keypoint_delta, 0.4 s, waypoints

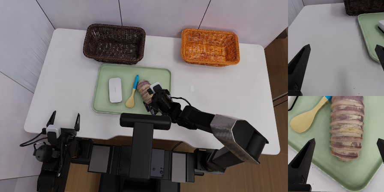R 54 783 278, -36 72 59, 86 0 51, 87. L -315 765 196, 7 11 99, 100 6 -7, 94. Camera 872, 2 94 34, 100 -2 0

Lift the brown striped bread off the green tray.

R496554510507502501500501496
